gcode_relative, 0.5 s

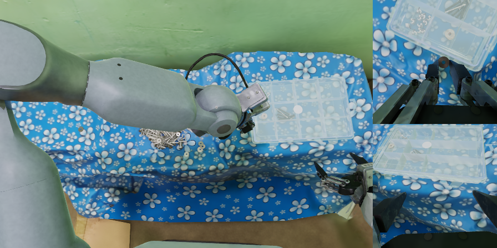R 294 -329 105, 78 22 -59, 26 -97 -3, 101. L 409 -106 112, 26 -33 -91, -88 -47 -9, 18. Camera 140 2 873, 31 9 -95, 2 -100 -9

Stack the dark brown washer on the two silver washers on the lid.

T2 G91 G1 X-0.9 Y-14.7 Z-8.0 A-0.3 B0.1 C0.8 S12.8
